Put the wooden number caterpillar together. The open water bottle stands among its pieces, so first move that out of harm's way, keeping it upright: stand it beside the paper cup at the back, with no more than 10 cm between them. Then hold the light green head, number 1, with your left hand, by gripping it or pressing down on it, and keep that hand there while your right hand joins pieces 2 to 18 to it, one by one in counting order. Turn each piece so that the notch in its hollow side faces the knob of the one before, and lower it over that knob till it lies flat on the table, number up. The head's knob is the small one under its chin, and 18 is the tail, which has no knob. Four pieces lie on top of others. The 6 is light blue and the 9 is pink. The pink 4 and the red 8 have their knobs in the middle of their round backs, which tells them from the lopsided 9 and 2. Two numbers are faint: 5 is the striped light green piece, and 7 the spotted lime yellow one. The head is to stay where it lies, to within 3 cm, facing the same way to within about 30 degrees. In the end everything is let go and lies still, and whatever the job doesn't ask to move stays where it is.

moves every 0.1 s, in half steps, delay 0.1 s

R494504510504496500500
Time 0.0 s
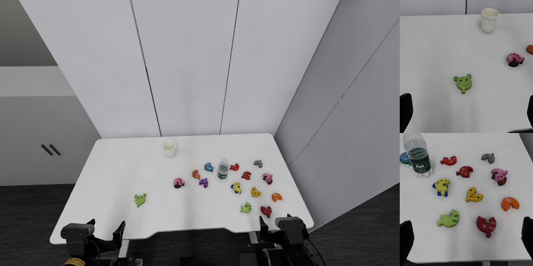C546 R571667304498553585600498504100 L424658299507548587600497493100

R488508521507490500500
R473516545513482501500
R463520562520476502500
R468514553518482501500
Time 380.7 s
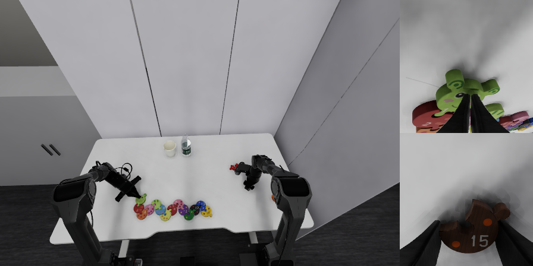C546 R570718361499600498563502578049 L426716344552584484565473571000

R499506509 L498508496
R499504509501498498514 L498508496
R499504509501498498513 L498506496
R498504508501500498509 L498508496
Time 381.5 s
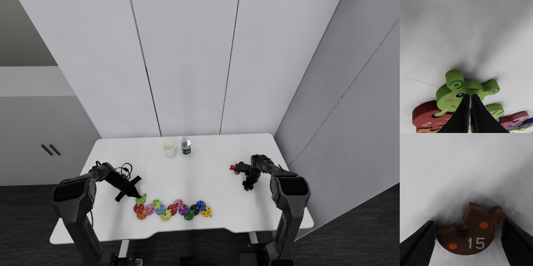C546 R570719362500600498563501578060 L426716344552584484565473571000

R500484500504500500500 L498506496
R500470500509500501500 L498506496
R500456500512500500500 L498508496
R502464497508492502515 L498508496
R502480492504484505515 L498508496
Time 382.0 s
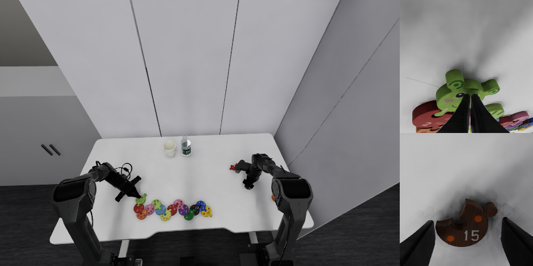C546 R570715363500600502563498578060 L426716344552584484565473571000

R503490490500470507508 L498508496
R504492489500460512500 L498508496
R506492490502456513500 L498506496
R507490492503454514500 L498508496
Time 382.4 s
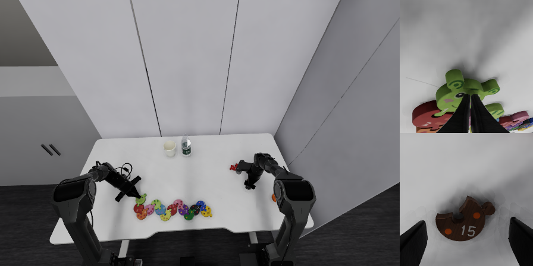C546 R570713363496600504548498588075 L426716344552584484565473571000

R505490491505452515500 L498508496
R505490491507452516500 L498508496
R505488491508456514500 L498508496
R503490490507458511500 L498508496
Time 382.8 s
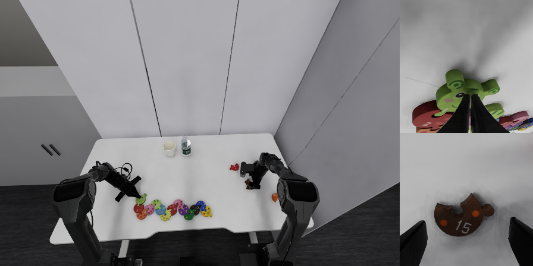C546 R571712363487599505524498597075 L426716344552584484565473571000

R503492490507468509500 L498506496
R502494489505476508500 L498506496
R502494489503488507500 L498508496
R499494490501494505500 L498508496
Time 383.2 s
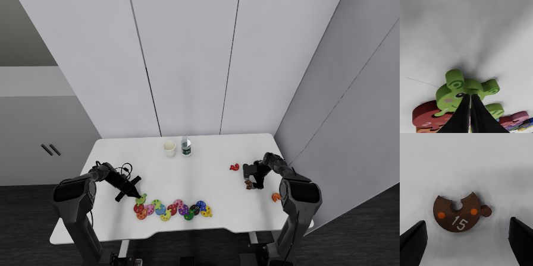C546 R572711363483598507506494600075 L426716344552584484565473571000

R499496490 L498508496
R499496490 L498508496
R501496491 L498508496
R501496491 L498506496
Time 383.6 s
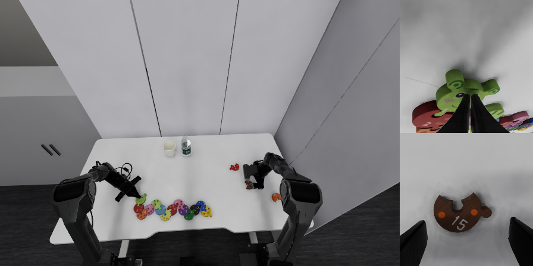C546 R572711363482598507504493600075 L426716344552584484565473571000

R500496493 L499508495
R499498495 L498508496
R500500496 L498508496
L498506496
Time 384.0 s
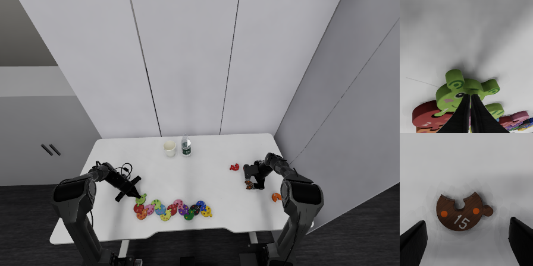C546 R572711362481598508505493600075 L426716344552584484565473571000

L498508496
L498508496
L498508496
R487512502497500501500 L498508496
R479522504495498501500 L498508496
R479538504490498501500 L498508496
R483548506488498500500 L498508496
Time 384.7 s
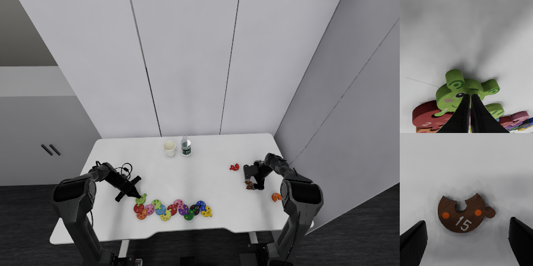C546 R572712362480598506504495600075 L426716344552584484565473571000

R488536509493500500500 L498506496
R493522512 L498506496
R496514514500502500500 L498508496
R496510514 L498508496
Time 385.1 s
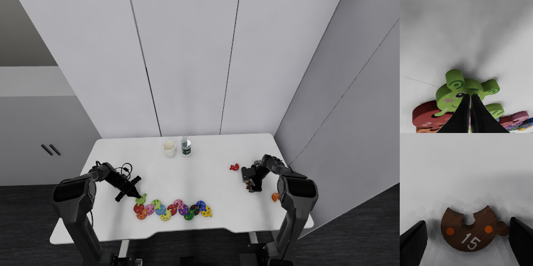C546 R570717361480598500503500600075 L426716344552584484565473571000

R496508514 L498508496
R496506514 L498508496
R497504512 L498508496
R496504514503502499492 L498506496
R497504512501502498492 L498508496
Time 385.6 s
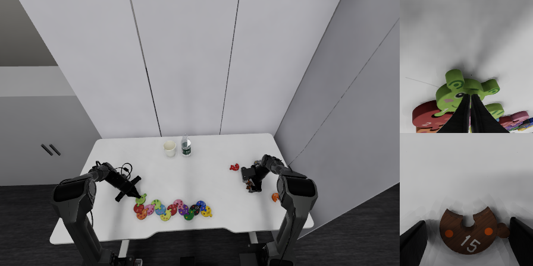C546 R570718361479598500503501600075 L426716344552584484565473571000

R498502511501500498485 L498508496
R499502506501500498485 L498508496
R501502503501500498485 L498508496
R500502500500500500485 L498506496
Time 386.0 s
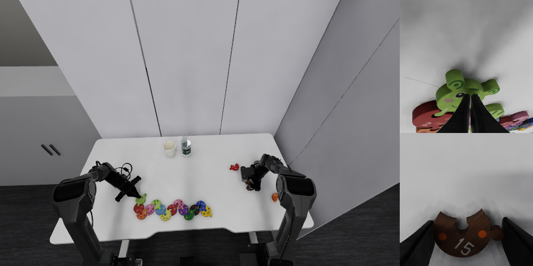C546 R569718362479598500504501600060 L426716344552584484565473571000

R500502500500498500492 L498508496
R501500498500498500492 L498508496
R501492498503498499492 L498508496
R500486500 L498508496
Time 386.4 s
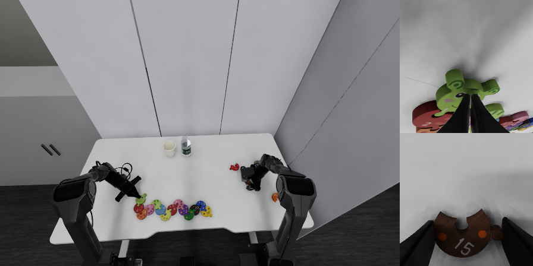C546 R569718362479598500504500600060 L426716344552584484565473571000

R500472500507500500490 L498508496
R500458500511500497490 L498508496
R501464498510500499490 L498506496
R500478496 L498506496
R501492491 L498508496
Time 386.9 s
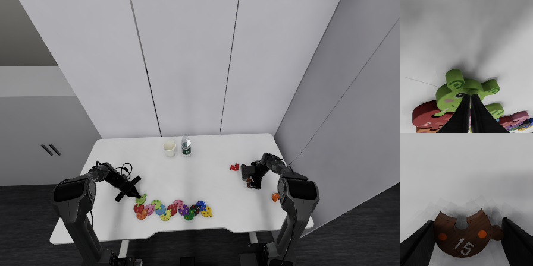C546 R569714364480598505504496600060 L426716344552584484565473571000

R501494491 L498508496
R501494491 L498508496
R501494494 L498508496
R501496494 L498506496
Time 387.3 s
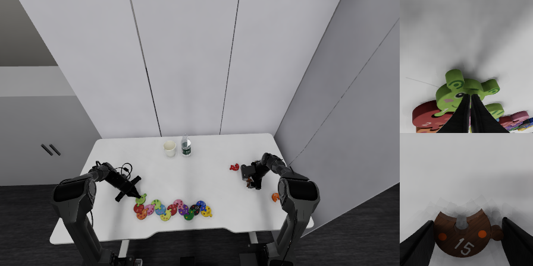C546 R569713363480598505504495600060 L426716344552584484565473571000

R502498497 L498506496
L498508496
L498508496
L498508496
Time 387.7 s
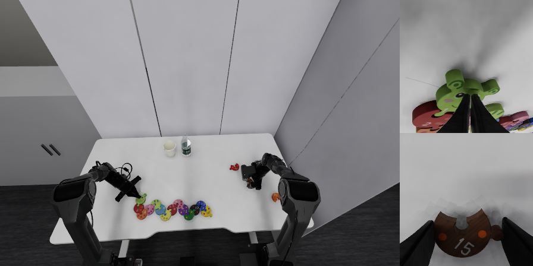C546 R569713363480598506504495600060 L426716344552584484565473571000

R491496492500504500490 L498508496
R482492487498510499490 L498508496
R467484473497520498490 L498506496
R452480464497528498490 L498508496
R441484455495534497490 L498508496
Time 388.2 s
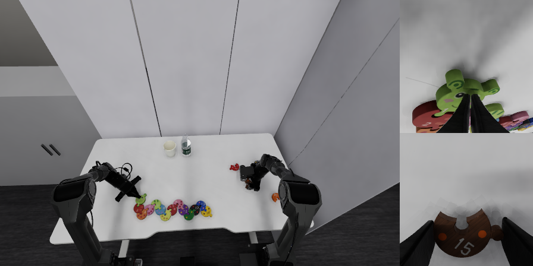C546 R566711359480598506511497599060 L426716344552584484565473571000

R436490450493538496490 L498508496
R451496461495530497490 L498508496
R449498460495530497490 L498508496
R443500459495530497490 L498506496
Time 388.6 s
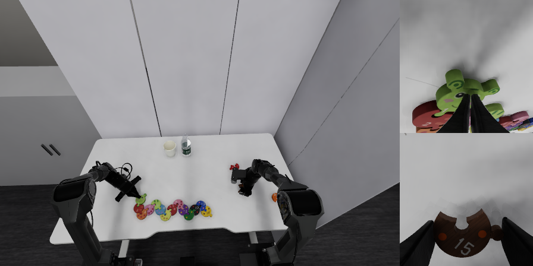C546 R556709352483598505528500596060 L426716344552584484565473571000

R451500466495526497490 L498506496
R448502462497526498490 L498508496
R444500457499528497490 L498508496
R452502464499524497490 L498508496
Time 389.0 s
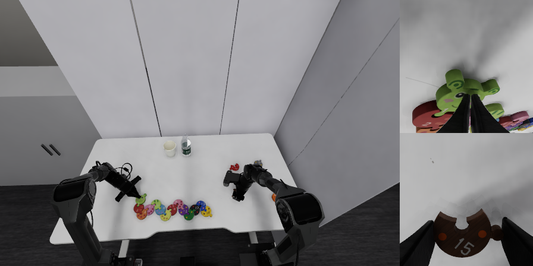C546 R547709345486599504542502591060 L426716344552584484565473571000

R450500463499524497490 L498508496
R443500459501524498490 L498508496
R451500466501520498490 L498506496
R447502464503522499490 L498508496
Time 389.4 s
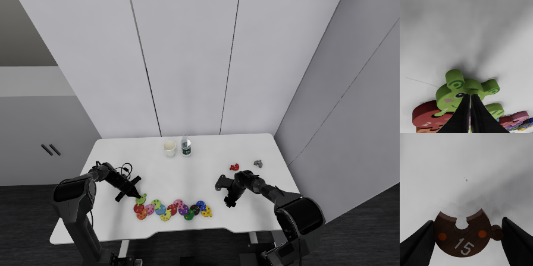C546 R538709338488599505553502585060 L426716344552584484565473571000

R442500461502522501490 L498508496
R451500466503520502490 L498508496
R451500466503520502490 L498508496
R452502467503518502490 L498508496
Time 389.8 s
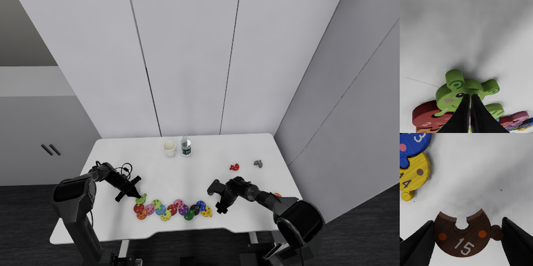C546 R530709331489599507562502578060 L426716344552584484565473571000

R451502469503518502490 L498508496
R466500479503514502490 L498508496
R471500483503510502490 L498506496
R474500485503508502490 L498508496
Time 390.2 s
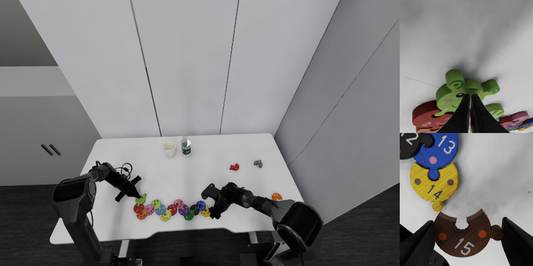C546 R523709326489599509569501572060 L426716344552584484565473571000

R474500485503508502490 L498508496
R478500489503506502490 L498508496
R485500494 L498508496
R490506497 L498508496
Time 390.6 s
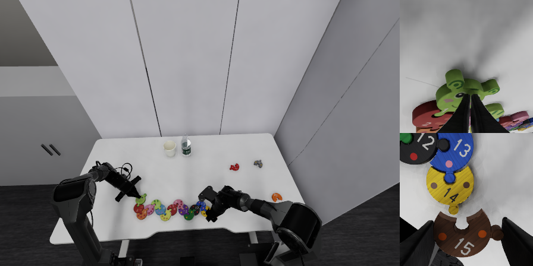C546 R520709323489599510572501570060 L426716344552584484565473571000

R492510498 L498508496
R493514500 L498506496
R493514500 L498506496
R496516500 L498508496
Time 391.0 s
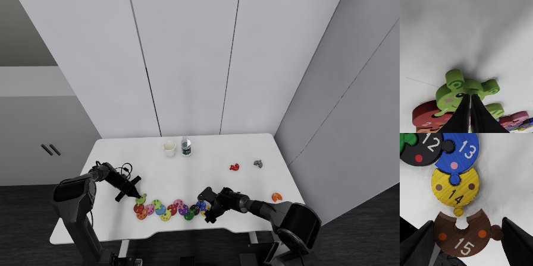C546 R518710323488599511572501569060 L426716344552584484565473571000

R497516498 L498508496
R498514499 L498508496
R497510501 L498508496
R499508502 L498506496
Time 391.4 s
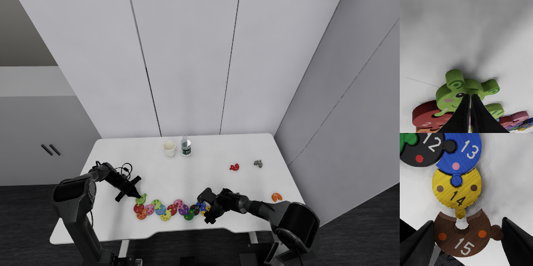C546 R518711322487599511572501569060 L426716344552584484565473571000

R499508502 L498508496
R499508502 L498508496
R499506502 L498508496
L498508496
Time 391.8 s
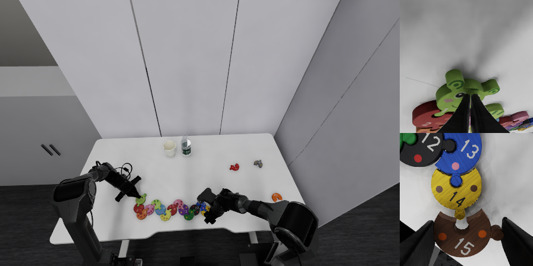C546 R518712322488599511572501570060 L426716344552584484565473571000

L498508496
L498508496
L498508496
R498500499 L498508496
R497500498 L498506496
R497502498 L498508496
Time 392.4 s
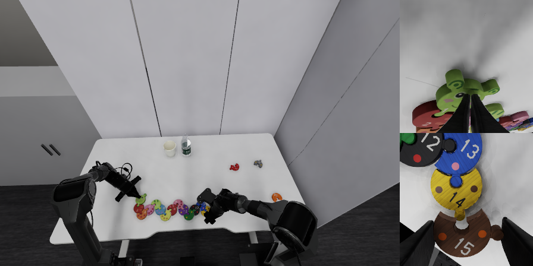C546 R518712322488599511572501570060 L426716344552584484565473571000

R497504498 L498508496
R498508499500502500490 L498508496
R501508498 L498508496
R501506498 L498508496
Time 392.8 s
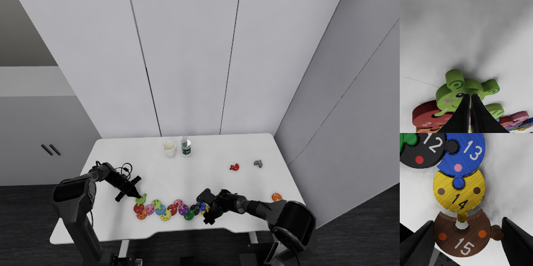C546 R517713322488599512572501569060 L426716344552584484565473571000

R504504498 L498506496
R504504498 L498508496
R504504498 L498508496
R504502498 L498508496
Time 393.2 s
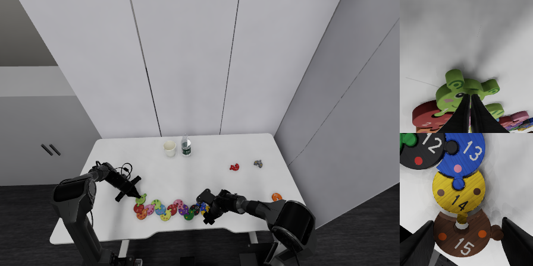C546 R517713322488599512572501569060 L426716344552584484565473571000

L498506496
L498508496
L498508496
R500502500 L498508496
R500506500 L498508496
R500508500 L498508496
R500510500 L498508496
R500508500 L498508496
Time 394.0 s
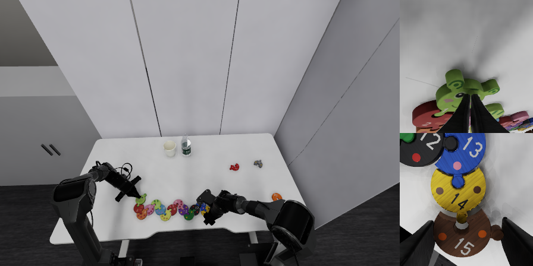C546 R518714322488599511572501569060 L426716344552584484565473571000

R500508500 L498508496
R499506502 L498506496
R499506502 L498506496
R499506502 L498508496
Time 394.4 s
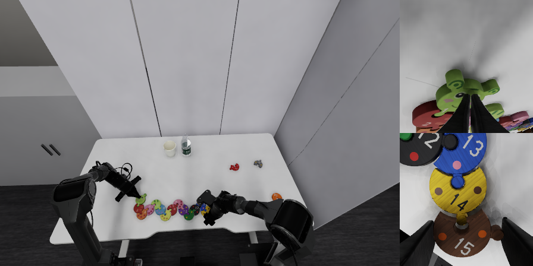C546 R518715322488599511572501569060 L426716344552584484565473571000

R500506500 L498508496
R500508500 L498508496
R500508500 L498508496
R500506500 L498508496
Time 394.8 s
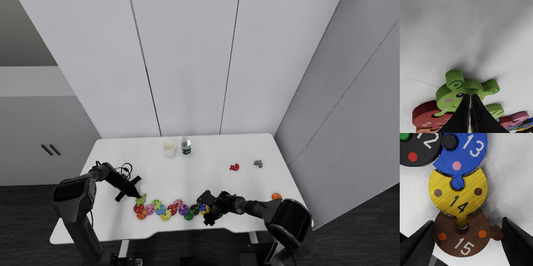C546 R518716322488599511572501569060 L426716344552584484565473571000

R500504500 L498508496
L498506496
L498508496
L498508496
L498508496
L498508496
L498508496
R500504500501500503490 L498508496
R500508500 L498508496
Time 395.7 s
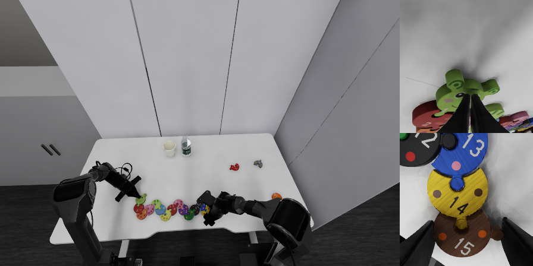C546 R518717322488599511572501569060 L426716344552584484565473571000

R500508500502500504490 L498508496
R498504499 L498506496
R498502499502500504514 L498508496
R500500500501500503508 L498508496
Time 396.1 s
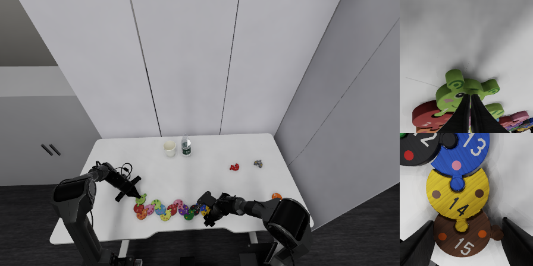C546 R518718322487598512572501569062 L426716344552584484565473571000

L498508496
L498508496
L498508496
L498508496
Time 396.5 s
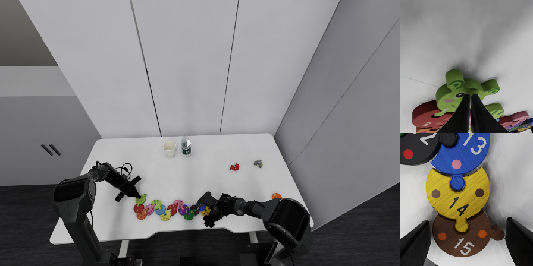C546 R518718322486598513572501569068 L426716344552584484565473571000

L498506496
R497490501502500504500 L498506496
R499482502504500505500 L498508496
R499468502508500510500 L498508496
R499458502510500511500 L498508496
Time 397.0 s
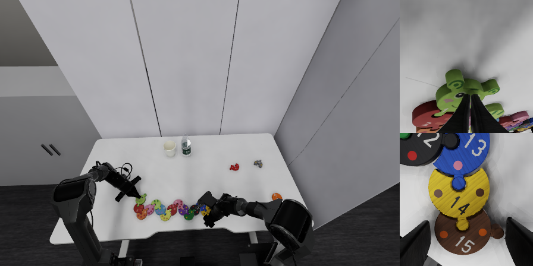C546 R518717322484598514572501569068 L426716344552584484565473571000

R514458515510508511500 L498508496
R531460530508516507500 L498508496
R551470547503524502500 L498506496
R561476553500528500500 L498508496
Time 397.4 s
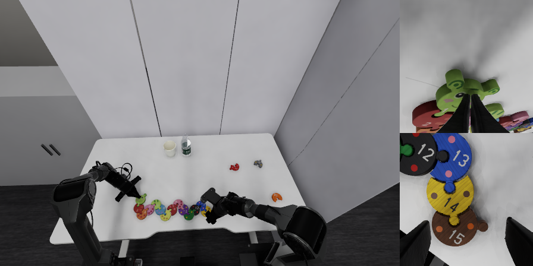C546 R520710325479596521576502566068 L426716344552584484565473571000

R567478556499530497500 L498508496
R565482560499530497500 L498508496
R563486563498530496500 L498508496
R563490566495528497500 L498508496
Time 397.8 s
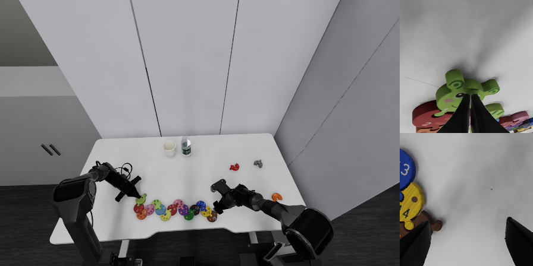C546 R529708333483596523585502553068 L426716344552584484565473571000

R547494547495520497500 L498508496
R548498545493520496500 L498508496
R552500550493522496500 L498508496
R562500560493526496500 L498508496
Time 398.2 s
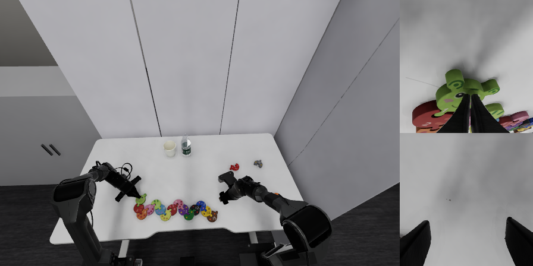C546 R539707343488596524592502539068 L426716344552584484565473571000

R548500545495518497500 L498506496
R549500546495518497500 L498508496
R555500549493518496500 L498508496
R563498559492522498500 L498508496
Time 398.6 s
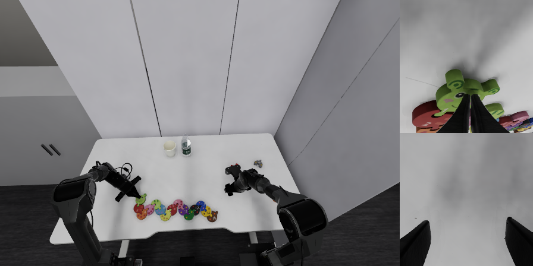C546 R548707351492597523596501528068 L426716344552584484565473571000

R548498545494516499500 L498508496
R550500544496514500500 L498508496
R555500549496516500500 L498508496
R563500559496518500500 L498508496
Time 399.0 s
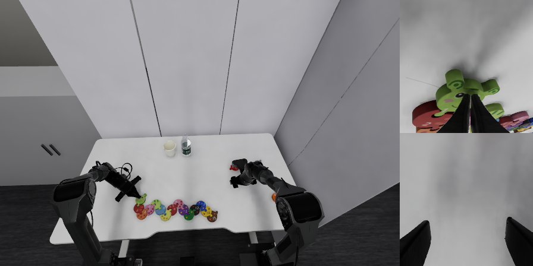C546 R556707359495597522598501518068 L426716344552584484565473571000

R548498545497514498500 L498506496
R548498545497512498500 L498506496
R553498548497512498500 L498508496
R564498557497514498500 L498508496
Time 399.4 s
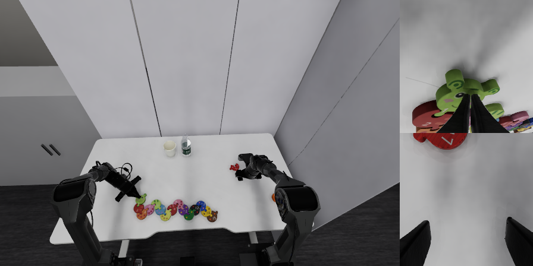C546 R565707368497598522600501510068 L426716344552584484565473571000

R550498544498512499500 L498508496
R550500544498510499500 L498508496
R555502549498510499500 L498508496
R564500557498510499500 L498508496
